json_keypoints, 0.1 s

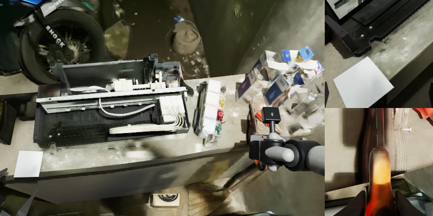R 427 -320 33, 39 -16 -91, -13 -98 11, 26. L 347 341 63, 82 -42 -39, -55 -78 -31, 89. Camera 212 35 713, 46 -9 -88, -7 -100 7
{"right": {"points": [380.0, -301.0, 141.6, 430.3, -296.8, 30.3, 424.1, -342.5, 35.4]}, "left": {"points": [248.6, 391.0, 110.4, 317.0, 298.5, 46.1, 376.6, 383.4, 79.9]}}

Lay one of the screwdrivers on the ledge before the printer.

{"right": {"points": [359.9, -294.0, 182.2, 413.0, -301.6, 74.4, 411.1, -321.4, 76.7]}, "left": {"points": [248.5, 390.7, 110.4, 316.9, 298.3, 46.0, 376.5, 383.2, 79.8]}}
